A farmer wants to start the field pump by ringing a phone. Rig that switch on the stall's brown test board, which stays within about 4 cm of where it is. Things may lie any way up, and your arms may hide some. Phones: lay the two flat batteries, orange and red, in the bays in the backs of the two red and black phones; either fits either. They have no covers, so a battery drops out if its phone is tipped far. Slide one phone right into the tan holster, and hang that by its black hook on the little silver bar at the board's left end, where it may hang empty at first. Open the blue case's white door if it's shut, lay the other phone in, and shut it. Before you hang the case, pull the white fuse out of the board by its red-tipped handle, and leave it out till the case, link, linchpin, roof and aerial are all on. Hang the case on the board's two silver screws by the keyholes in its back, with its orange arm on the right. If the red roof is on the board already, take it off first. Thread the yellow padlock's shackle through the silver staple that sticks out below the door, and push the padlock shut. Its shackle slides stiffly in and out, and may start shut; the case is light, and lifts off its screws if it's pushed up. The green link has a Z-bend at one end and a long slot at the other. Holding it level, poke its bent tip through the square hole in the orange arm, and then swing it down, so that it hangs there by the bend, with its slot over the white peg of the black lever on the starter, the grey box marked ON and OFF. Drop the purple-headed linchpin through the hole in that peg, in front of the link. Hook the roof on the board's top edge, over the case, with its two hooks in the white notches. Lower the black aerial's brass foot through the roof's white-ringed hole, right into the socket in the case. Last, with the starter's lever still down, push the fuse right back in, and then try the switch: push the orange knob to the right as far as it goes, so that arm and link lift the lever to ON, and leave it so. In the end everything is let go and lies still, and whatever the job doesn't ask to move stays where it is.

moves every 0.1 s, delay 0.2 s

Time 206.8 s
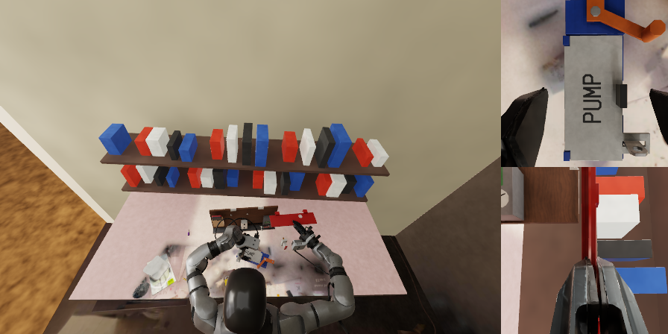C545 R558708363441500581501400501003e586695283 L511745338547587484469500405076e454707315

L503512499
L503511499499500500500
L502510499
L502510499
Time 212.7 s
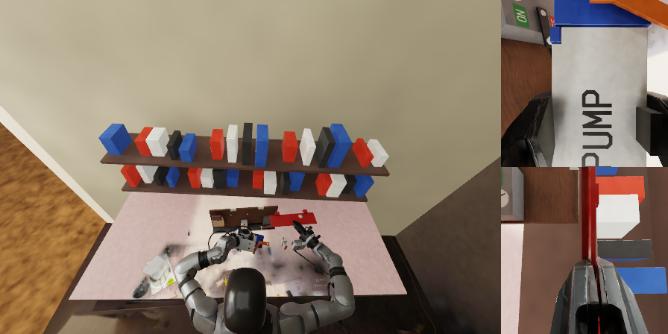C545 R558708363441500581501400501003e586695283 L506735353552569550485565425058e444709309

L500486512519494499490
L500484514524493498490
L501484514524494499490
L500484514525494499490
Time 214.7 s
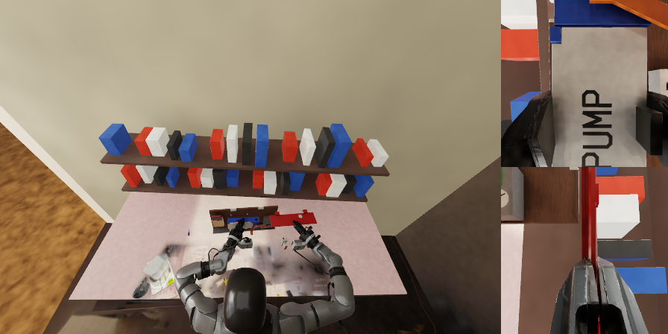C545 R558708363441500581501400501003e586695283 L500723369542504591499600496058e443718304

L501492505503501498490
L501491505504500498490
L501490505504500498490
L501489505504501498490
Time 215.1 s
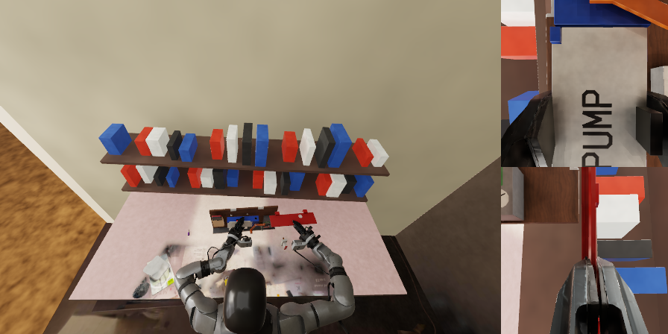C545 R558708363441500581501400501003e586695283 L500723371542504591499600496058e443718304

L501489505504501498490
L501489505504501498490
L500489506504500498490
L502489504504500498490
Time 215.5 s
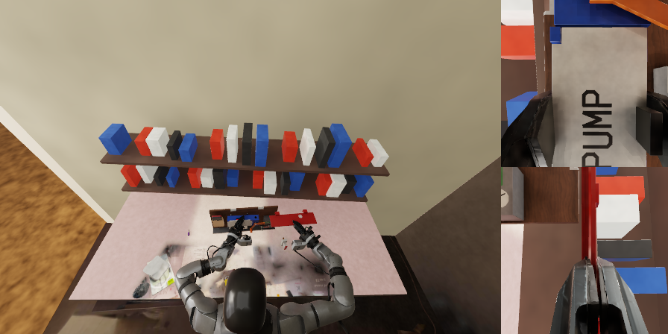C545 R558708363441500581501400501003e586695283 L500723372543503590499600497058e443718305

L502489502504500498490
L502489501504500498490
L502489501504501498490
L501489501504500498490
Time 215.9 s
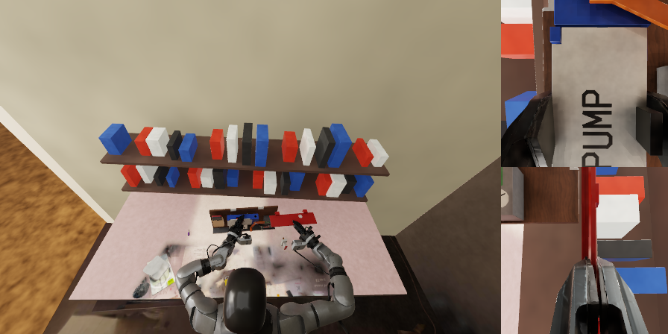C545 R558708363441500581501400501003e586695283 L500723373542503591499600497058e444718305

L502489500503501498490
L501491500
L502494499
L501497500
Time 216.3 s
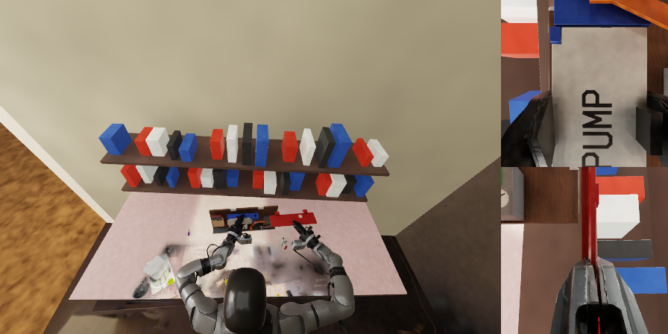C545 R558708363441500581501400501003e586695283 L500721373543501590500600499058e444718305

L500499500
hold
hold
hold
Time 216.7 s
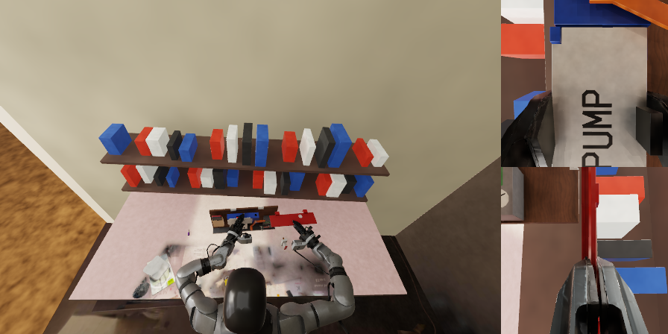C545 R558708363441500581501400501003e586695283 L500720373543500590501600500058e444718305

hold
L499501501
L499501503
L499502505499500500490
L498502506498499500490
L499501505
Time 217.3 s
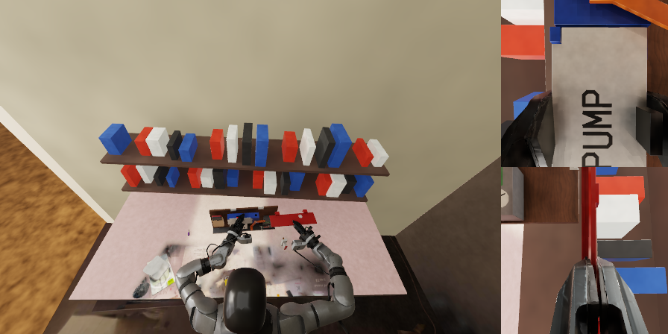C545 R558708363441500581501400501003e586695283 L500721374543500590501600500058e444717305

L500501503
L500502501
hold
hold
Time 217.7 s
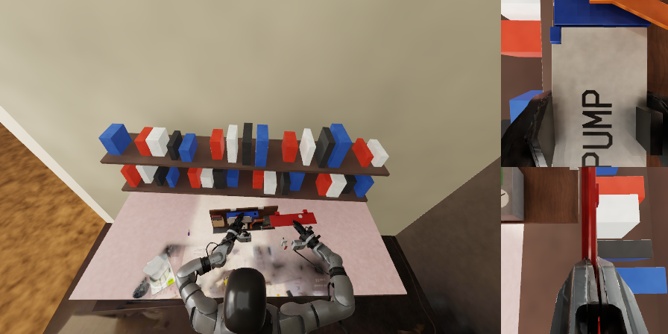C545 R558708363441500581501400501003e586695283 L499721375543501590501600499058e444717306

hold
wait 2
L500500502
L500500503
L500500504
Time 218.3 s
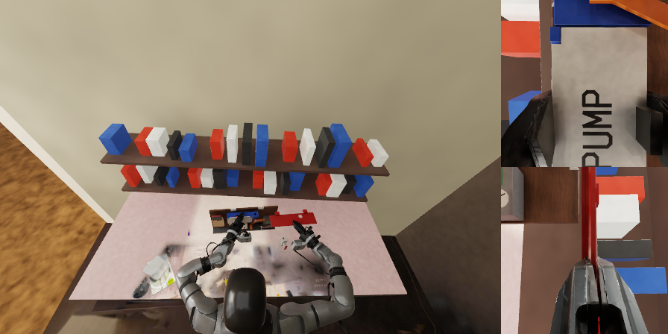C545 R558708363441500581501400501003e586695283 L500721375543501590501600498058e444717306

L500500504
L500500504
L500500504
L500499504
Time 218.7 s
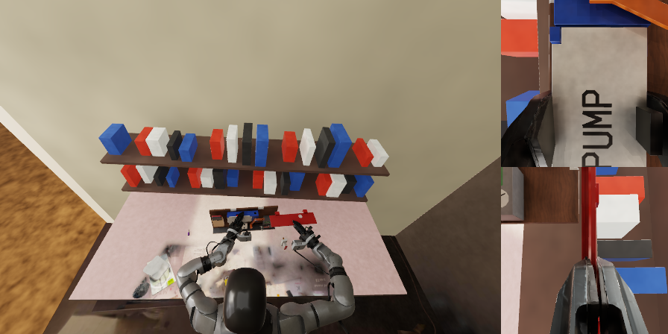C545 R558708363441500581501400501003e586695283 L500721377542502591500600498058e445717306

L500499504
L500499503
L499499502
L499499501
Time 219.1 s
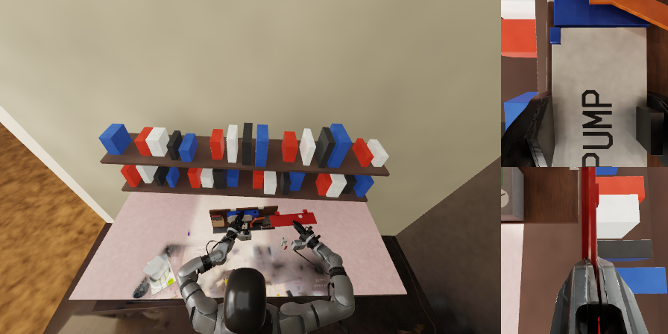C545 R558708363441500581501400501003e586695283 L500722377543502590500600498058e445717306

L499499501
L499499501
L499499501
L499499501
L499499501
L499499501
L499499501
L499499501
L499499501
L499499501
L499501501
L499502501
L498504501
L498505501500500500490
L498507500
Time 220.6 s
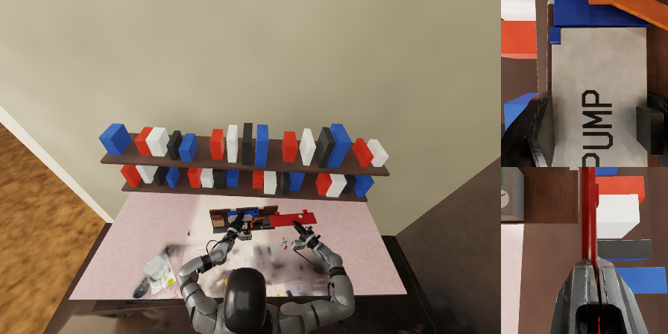C545 R558708363441500581501400501003e586695283 L500722378544501590501600498058e445717307

L498509500
L498510500499500501490
L498512500
L499511499
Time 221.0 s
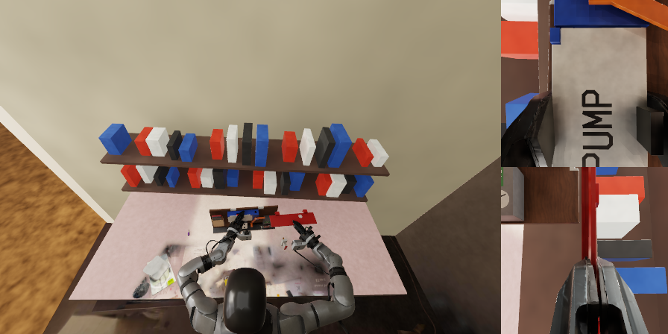C545 R558708363441500581501400501003e586695283 L500721378544499590502600500058e445717306

L499511499497500501490
L499511499497500501490
L498511499497500501490
L498511499497500501490
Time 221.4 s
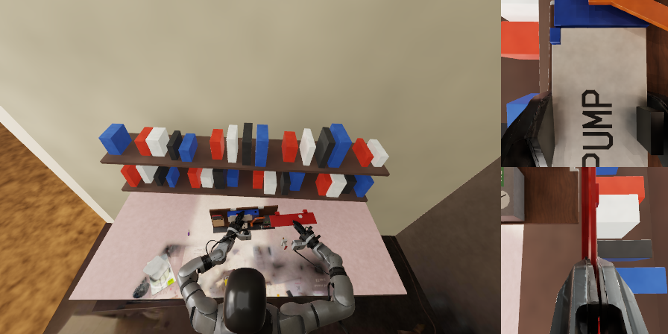C545 R558708363441500581501400501003e586695283 L500721378545498589502600501058e445717306

L498511499497500502490
L498511499497499502490
L498511499497499502490
L498511499497499502490
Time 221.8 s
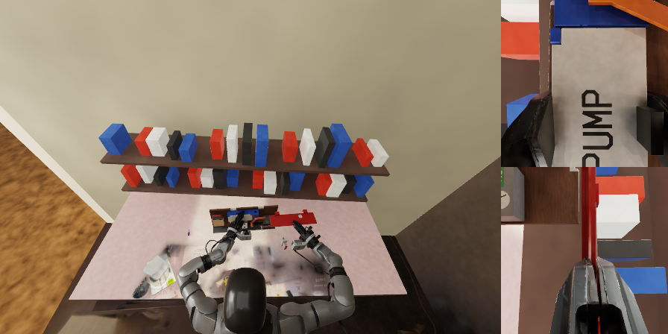C545 R558708363441500581501400501003e586695283 L500721378545498589502600501058e445717306

L498511499497499501490
L498510499497500501490
L499509499497500501490
L500506499
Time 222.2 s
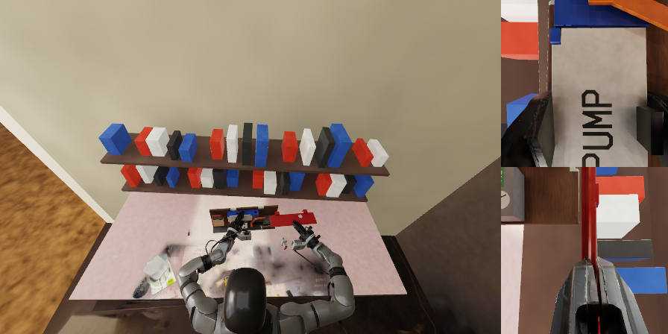C545 R558708363441500581501400501003e586695283 L500722378545499590501600501058e445718306

hold
hold
L501500500500500500516
L500500500500500500516
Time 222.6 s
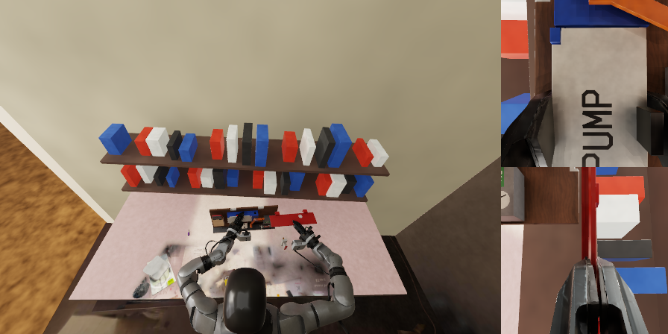C545 R558708363441500581501400501003e586695283 L500724378544501590500600499058e445718306

L500499500500500500511
hold
L500498500
L500498500
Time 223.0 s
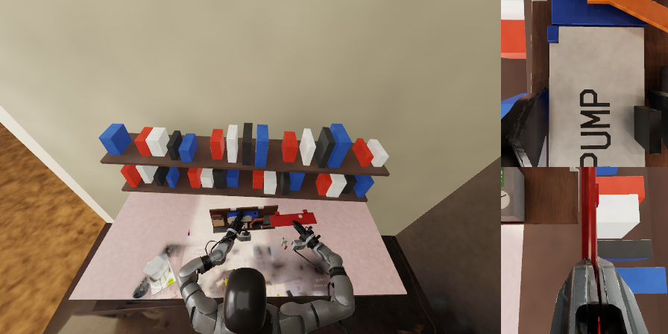C545 R558708363441500581501400501003e586695283 L500725378544502590500600498073e445718306

L500498500
L501498500
L501498495
L502498490
L503499487
L502499487
L502500488
L502501489
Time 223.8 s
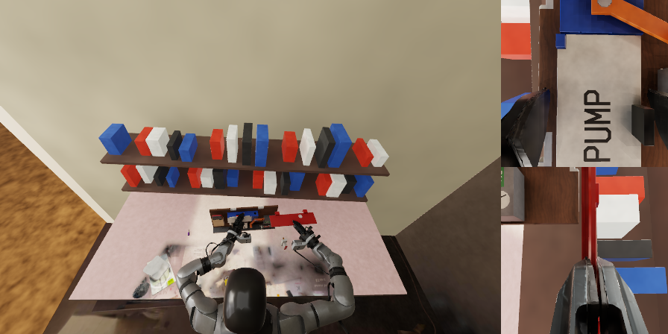C545 R558708363441500581501400501003e586695283 L500724375544502590501600498073e444718305

L502501491
L502501492
L502501492
L501502492
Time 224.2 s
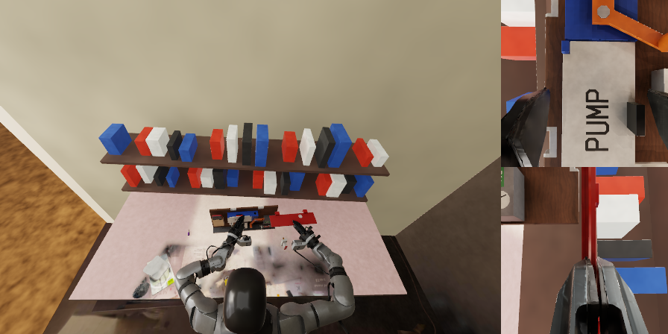C545 R558708363441500581501400501003e586695283 L500724371544501590501600498073e443719304

L501502493
L501502494
L502502494
L501502494
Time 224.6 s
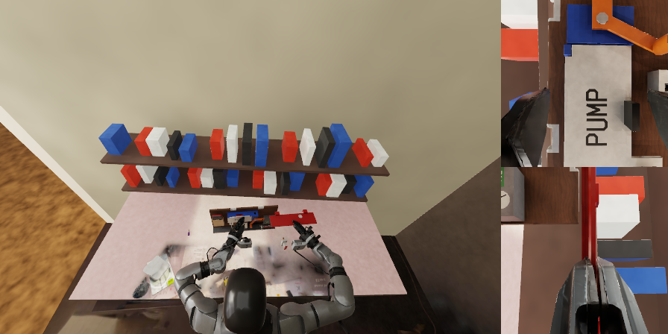C545 R558708363441500581501400501003e586695283 L501724369544501590501600498073e443719303

L501502494
L501502494
L501502494
L501502494
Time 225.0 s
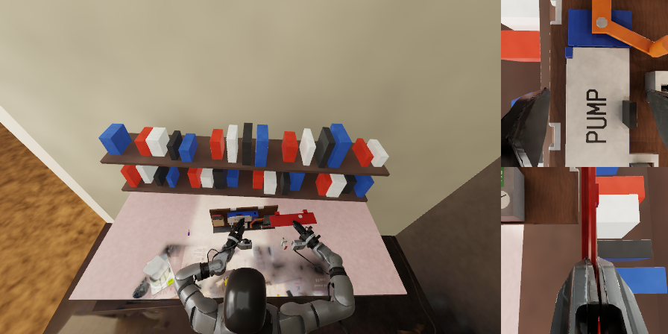C545 R558708363441500581501400501003e586695283 L501724367544501590501600498073e442719303

L501502493
L501502493
L502502494
L501503495
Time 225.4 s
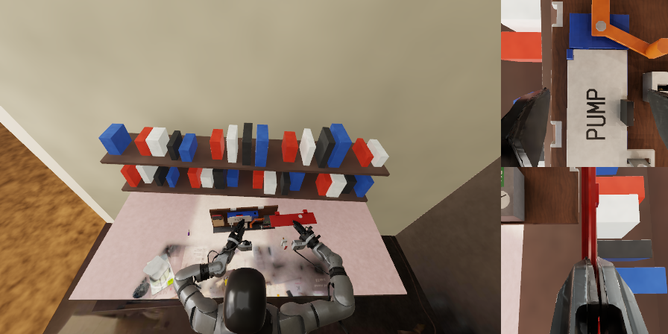C545 R558708363441500581501400501003e586695283 L501723366544501590501600498073e442719302

L501503497
L502502497
L501502498
L501502498
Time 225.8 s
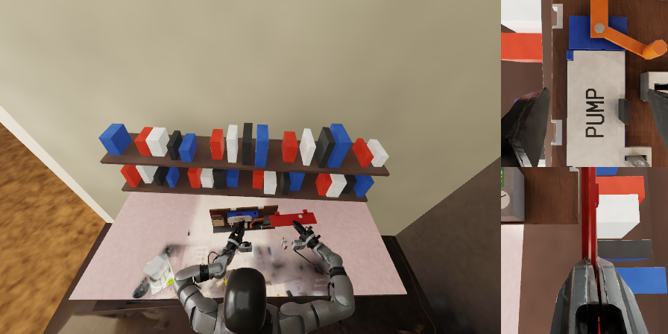C545 R558708363441500581501400501003e586695283 L501724365544502590500600498073e442720302

L501502498
L501501499
hold
hold
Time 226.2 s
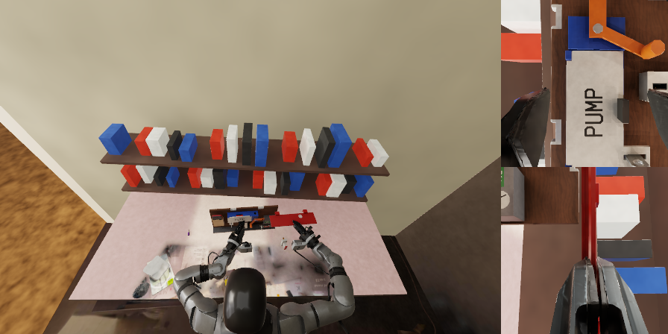C545 R558708363441500581501400501003e586695283 L501724364544502590500600498073e442720302

hold
R498497500496500507497 L496498498495500494500
R496494500491501513497 L491496496490499488500
R495492499487501518497 L487494494486499484500
R494493499485501519497 L487491494486499483500
R498496500490501513497 L492492496491500488500
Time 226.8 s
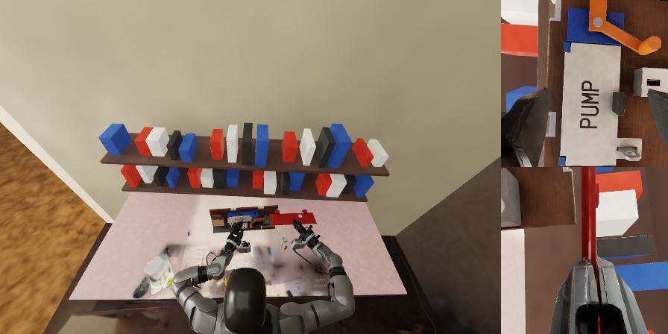C545 R557707363442499581510401506003e587694283 L499724364543505590507599490073e440720300

R498496499490501512497 L493493496491500488500
R498496499489501513497 L490494496490500487500
R497497499491501512497 L490494496491500489500
R497497500491501512497 L491493495492501489500
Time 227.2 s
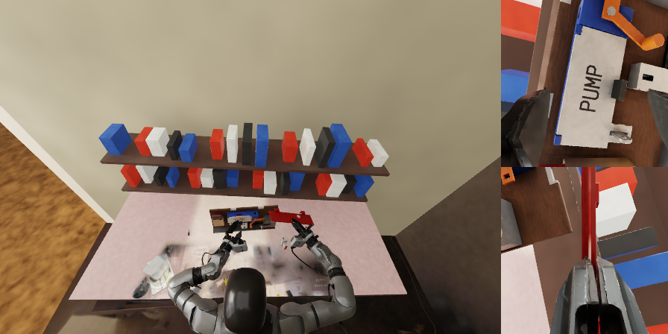C545 R556705363443499582527405518003e587694282 L495722362543512589522595477073e437719297

R498497500489502513497 L490493494491501488500
R498497499490501512497 L490494494491501488500
R498496499490501512497 L490492494492501488500
R497496499490501513497 L489493493492501487500
